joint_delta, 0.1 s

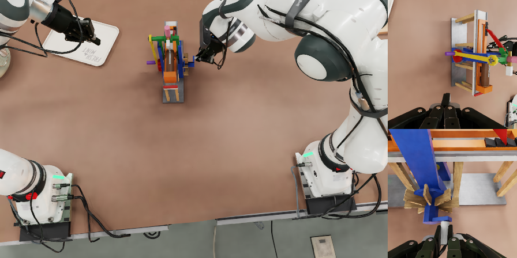R joints 57 27 -18 -122 85 151 -119, 461 -97 71, 6 56 -82, 100 -8 2, 13. L joints -25 -14 5 -140 -42 129 11, 417 257 286, -4 -57 -82, -6 -82 57, 0. Camera -210 -24 1088, 33 -2 -94, -9 -100 -1

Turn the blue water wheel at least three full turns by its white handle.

R488533503523509480491487
